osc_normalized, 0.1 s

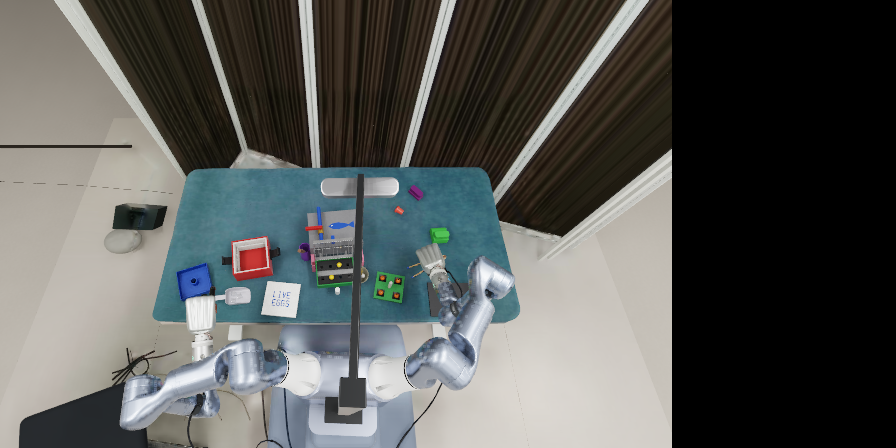R 400 -302 89, 1 12 -99, 94 32 5, 31, tips -22 96 108, -39 122 133, -34 78 77, -48 82 65, -65 81 58. L 218 418 230, 64 1 -77, 76 2 64, 36, tips -5 97 119, 12 123 147, 13 81 72, 32 79 72, 49 80 66. Camera -114 24 1347, 48 1 -88, 2 -100 0

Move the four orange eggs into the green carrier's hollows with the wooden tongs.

[0.017, -0.087, -0.034, 0.094, 0.027, -0.053, 0.30, 0.000, 0.000, 0.000, 0.000, 0.000, 0.000, 0.000, 0.000, 0.000, 0.000, 0.000, 0.000, 0.000, 0.000, 0.000, 0.000, 0.000, 0.000, 0.000, 0.000, 0.000, 0.24, 0.000, 0.000, 0.000, 0.000, 0.000, 0.000, 0.000, 0.000, 0.000, 0.000, 0.000, 0.000, 0.000, 0.000, 0.000]
